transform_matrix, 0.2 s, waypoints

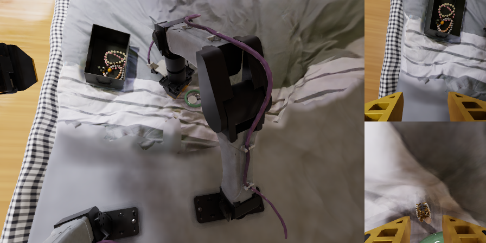R 383 -86 3, -11 -11 -99, 67 -74 1, 25. L 277 218 318, 50 -1 -87, -1 -100 1, 39. Camera 72 -4 591, 32 -12 -94, -15 -99 8
right matrix: 0.733 0.672 -0.106 0.383 0.663 -0.741 -0.110 -0.086 -0.152 0.011 -0.988 0.003; gripper: 0.025
left matrix: 0.868 -0.013 0.496 0.277 -0.008 -1.000 -0.012 0.218 0.496 0.007 -0.868 0.318; gripper: 0.039

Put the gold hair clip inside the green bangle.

right matrix: 0.736 0.669 -0.106 0.384 0.662 -0.744 -0.096 -0.085 -0.143 0.001 -0.990 0.001
left matrix: 0.869 -0.012 0.495 0.277 -0.006 -1.000 -0.014 0.218 0.496 0.009 -0.869 0.318; gripper: 0.038
